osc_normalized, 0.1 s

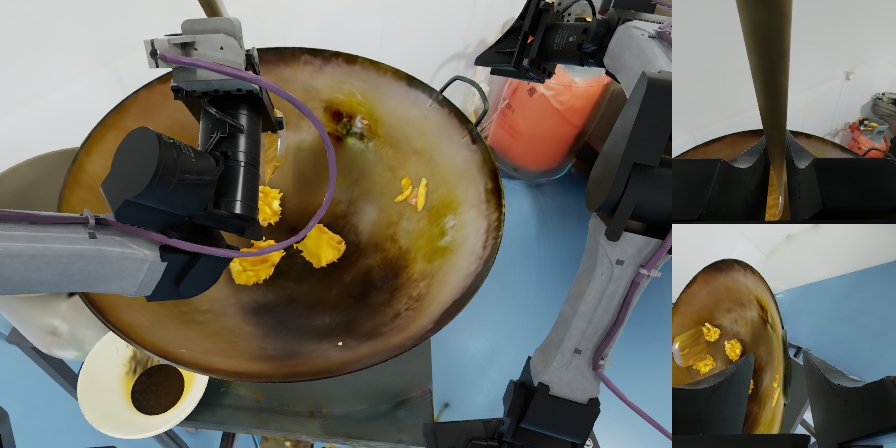R 523 -361 1005, 73 59 -34, 35 -76 -55, 50. L 329 10 1136, 90 -5 42, -11 -99 10, 12. Camera -142 -40 1418, 63 -8 -77, -8 -100 4

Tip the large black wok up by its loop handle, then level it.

[0.001, -0.002, -0.001, -0.004, -0.004, 0.000, -0.16, 0.011, 0.011, 0.016, -0.034, 0.006, 0.008, 1.00]
